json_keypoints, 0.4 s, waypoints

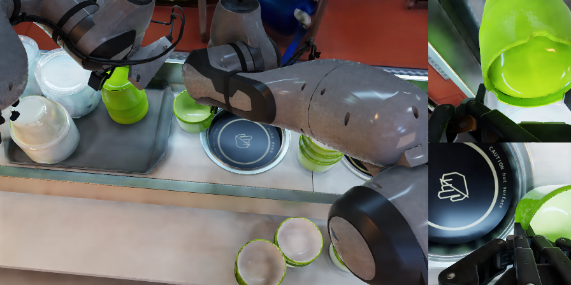R 591 17 175, -1 14 -99, -3 99 14, 5. L 623 285 244, 16 40 -90, -92 39 1, 88. Camera 57 -27 961, 48 4 -88, 8 -100 0
{"right": {"points": [592.0, 1.0, 293.4, 591.6, 5.1, 172.8, 590.9, 29.8, 176.3]}, "left": {"points": [603.5, 237.3, 352.6, 573.3, 306.5, 244.8, 673.2, 264.2, 244.2]}}

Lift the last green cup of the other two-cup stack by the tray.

{"right": {"points": [592.9, 2.5, 290.2, 592.2, 8.9, 170.0, 591.6, 28.7, 172.7]}, "left": {"points": [606.1, 237.2, 358.0, 575.6, 306.4, 250.1, 675.9, 264.2, 249.5]}}
